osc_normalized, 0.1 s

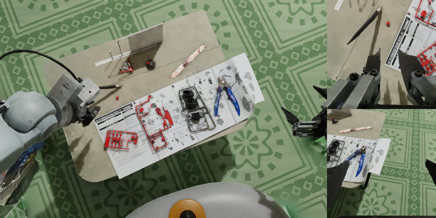R 302 -327 198, 78 23 -59, 28 -96 0, 92. L 450 148 104, 19 -33 -93, -86 -50 0, 22. Camera 174 47 1138, 20 -6 -98, -29 -96 0

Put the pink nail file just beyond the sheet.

[0.000, 0.000, 0.000, 0.000, 0.000, 0.000, -1.00, -0.045, 0.158, 0.038, -0.009, -0.008, 0.007, 0.51]
